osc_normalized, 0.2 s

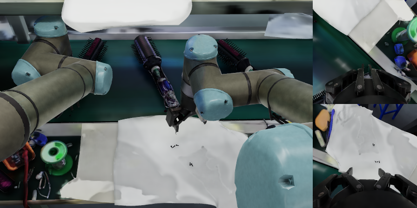R 556 -104 62, 0 0 -100, -35 94 0, 87. L 654 261 51, 0 0 -100, -68 73 0, 18. Camera -11 23 880, 62 -3 -78, -3 -100 1

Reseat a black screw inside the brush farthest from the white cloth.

[0.000, 0.000, 0.000, 0.000, 0.000, 0.000, -0.99, 0.051, 0.109, -0.017, 0.001, -0.001, 0.334, 0.59]
